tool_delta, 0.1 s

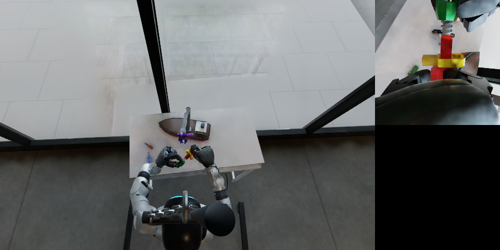R 42 969 289, -62 71 34, -43 -66 62, 16, tips -28 73 131, -23 91 128, -57 44 58. L -23 935 229, 96 10 -26, 20 -89 40, 24, tips 23 62 121, 23 90 125, 50 34 46. Camera 1100, 1 91 42, 100 -1 0

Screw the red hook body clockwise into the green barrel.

R500502497512500499484t500501500i500500500 L502502500519505510476
